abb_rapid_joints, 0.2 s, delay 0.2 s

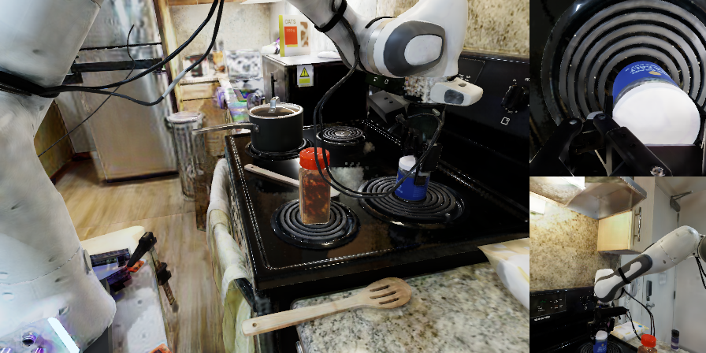R joints 3 39 -8 -88 7 126 22, 707 -39 63, 0 1 -100, 47 88 1, 66. Camera 155 -475 394, 36 82 -45, 90 -43 -6
MoveAbsJ [2.9,38.8,-7.6,-87.6,6.9,126.3,21.8], vmax, fine, tool0;
g_MoveTo 66.0;

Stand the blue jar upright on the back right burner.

MoveAbsJ [3.0,38.7,-7.7,-87.5,6.7,125.7,21.5], vmax, fine, tool0;
g_MoveTo 88.3;
